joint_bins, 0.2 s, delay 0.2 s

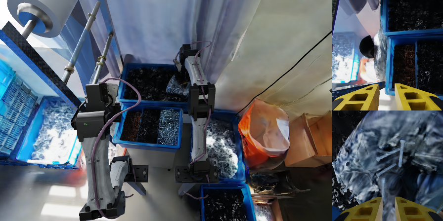R joints 6 132 124 -72 -3 -15, 482 -107 105, 16 7 -98, 37 -93 -1, 13. L joints 7 51 80 -80 -2 11, 184 199 312, 63 11 -77, 0 -99 -15, 16. Camera -172 -11 926, 50 -1 -87, 1 -100 1

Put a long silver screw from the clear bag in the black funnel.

128 127 127 128 128 128 30 142 129 136 124 136 134 46
